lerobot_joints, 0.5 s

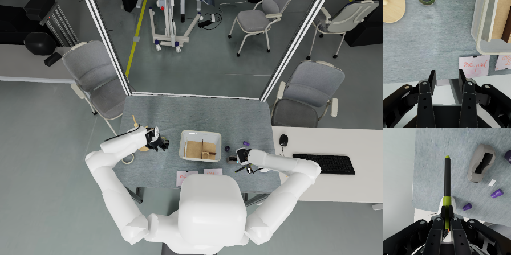R joints -90 -47 114 -113 29 -34 79, 333 -319 199, 8 -38 -92, 97 24 -1, 8. L joints -87 40 -95 -94 31 45 -63, 409 191 240, -4 -14 -99, -2 -99 15, 41. Camera -19 35 1291, 48 -2 -88, 0 -100 2
{"right_j1.pos": -90.2, "right_j2.pos": -47.4, "right_j3.pos": 114.5, "right_j4.pos": -112.7, "right_j5.pos": 29.0, "right_j6.pos": -34.3, "right_j7.pos": 79.2, "right_grip.pos": 9, "left_j1.pos": -86.6, "left_j2.pos": 40.4, "left_j3.pos": -95.0, "left_j4.pos": -93.8, "left_j5.pos": 30.8, "left_j6.pos": 44.9, "left_j7.pos": -63.3, "left_grip.pos": 46}

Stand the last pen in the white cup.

{"right_j1.pos": -100.2, "right_j2.pos": -51.7, "right_j3.pos": 125.6, "right_j4.pos": -114.7, "right_j5.pos": 33.0, "right_j6.pos": -33.5, "right_j7.pos": 83.0, "right_grip.pos": 0, "left_j1.pos": -80.6, "left_j2.pos": 36.0, "left_j3.pos": -93.8, "left_j4.pos": -95.0, "left_j5.pos": 32.4, "left_j6.pos": 49.7, "left_j7.pos": -56.5, "left_grip.pos": 45}
